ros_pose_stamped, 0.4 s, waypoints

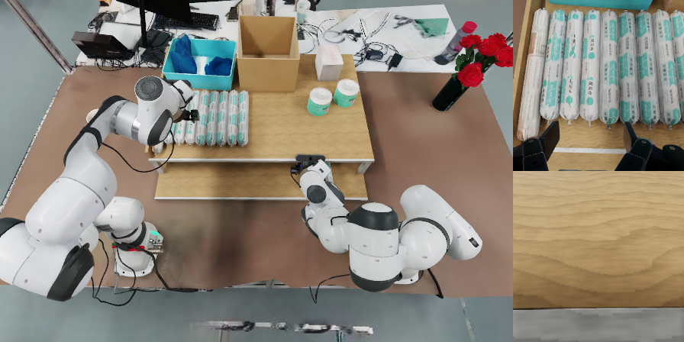R 362 -172 38, 72 -1 -70, -1 -100 0, 41. L 369 319 357, 40 1 -91, 2 -100 -1, 71. Camera -279 26 1223, 45 2 -89, 2 -100 -1
right_pose: {position: {x: 0.3620, y: -0.1723, z: 0.0384}, orientation: {x: 0.921, y: -0.002, z: 0.390, w: 0.003}}
right_gripper: {position: 0.0407}
left_pose: {position: {x: 0.3688, y: 0.3193, z: 0.3573}, orientation: {x: -0.978, y: -0.011, z: -0.207, w: 0.005}}
left_gripper: {position: 0.0708}

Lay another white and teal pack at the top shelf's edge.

right_pose: {position: {x: 0.3520, y: -0.1724, z: 0.0406}, orientation: {x: 0.921, y: -0.002, z: 0.390, w: 0.003}}
right_gripper: {position: 0.0011}
left_gripper: {position: 0.0700}
